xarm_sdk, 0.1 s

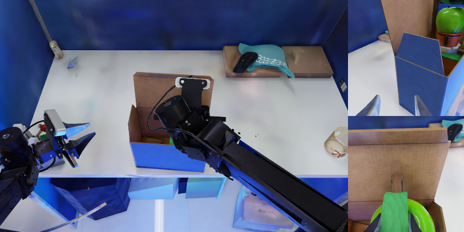R 424 -64 275, 86 -11 -50, -13 -99 1, 22. L 406 215 209, 53 -84 -9, -84 -54 1, 32. Camera -6 3 854, 57 -3 -82, -6 -100 0
right.set_servo_cartesian([423.5, -63.8, 275.1, 179.4, -59.8, -6.8])
right.set_gripper_position(214)
left.set_servo_cartesian([405.8, 214.6, 209.5, 175.7, -84.9, -53.3])
left.set_gripper_position(306)

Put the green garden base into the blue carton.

right.set_servo_cartesian([424.3, -68.4, 262.5, 180.7, -61.7, -9.0])
right.set_gripper_position(0)
left.set_servo_cartesian([405.7, 214.5, 209.3, 175.7, -84.9, -53.3])
left.set_gripper_position(307)
